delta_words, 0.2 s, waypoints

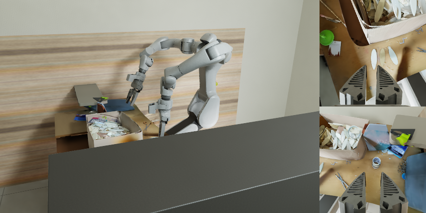R -225 691 1972, -38 89 -25, -57 -1 82, 59. L 7 755 1544, -11 99 -1, -13 0 99, 39. Camera 830, 0 34 94, 100 0 0

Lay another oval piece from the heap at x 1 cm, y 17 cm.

R right 0 tipaway 0 open 1 L right 17 up 49 near 12 tipaway 0 open 1
